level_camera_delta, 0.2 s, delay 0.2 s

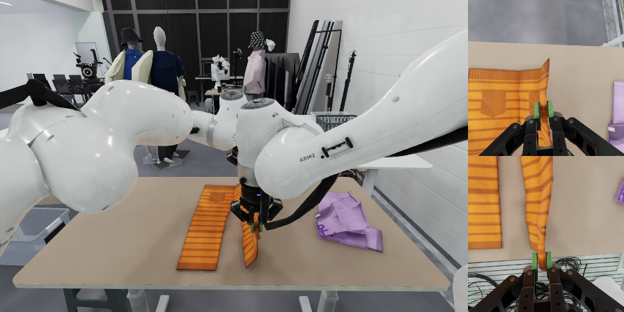R 57 425 493, 3 99 14, 100 -3 2, 12. L 46 410 829, 16 89 43, 98 -18 0, 12. Camera 563, 0 40 92, 100 1 0

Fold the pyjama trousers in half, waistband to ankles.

R416490501500500499489 L413492502501501487489
